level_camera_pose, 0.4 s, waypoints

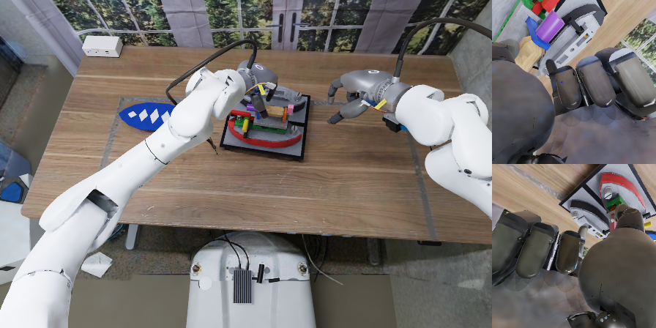R 206 584 414, -15 99 1, -19 -2 -98, 47, tips -72 -135 228, -71 -195 229, -31 -144 132, -12 -150 119, 3 -158 114. L 41 655 483, -5 100 2, 19 -1 98, 40, tips -70 140 222, -70 192 223, -29 146 128, -12 151 120, 5 160 111. Camera 855, -1 91 42, 100 2 0
R551646354485599501481498402047t500500500i500500500m500500500r500500500l500500500 L510664371495600502519499598040t500500500i500500500m500500500r500500500l500500500

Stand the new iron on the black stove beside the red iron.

R551646354485599501481498402050 L510666371495600501519500598000t504507498i504491498
